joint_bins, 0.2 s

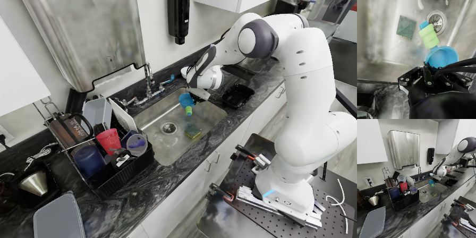R joints -29 40 2 -114 21 162 34, 572 -276 -8, 20 5 -98, 97 15 21, 4. Camera 123 495 782, 41 -54 -73, -80 -60 0

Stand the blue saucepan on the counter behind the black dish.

131 121 120 123 133 128 145 0
